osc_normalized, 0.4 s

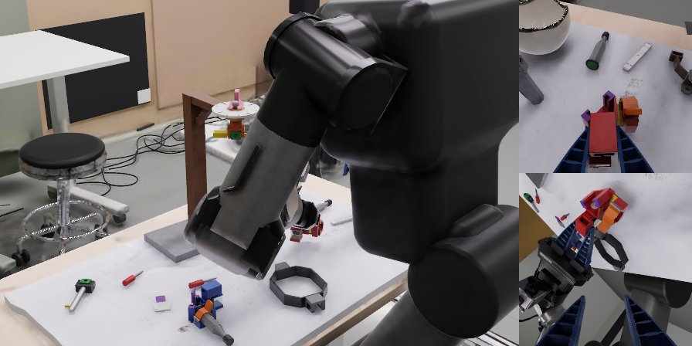R 282 -252 158, -8 84 -53, -59 -47 -66, 38. L 337 -137 76, 37 -77 -53, -90 -43 -1, 22. Camera -554 884 768, 65 -65 -40, -71 -70 0

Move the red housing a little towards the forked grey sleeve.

[0.000, 0.000, 0.000, 0.000, 0.000, 0.000, 0.24, 0.020, -0.001, -0.044, 0.004, -0.005, 0.037, 1.00]
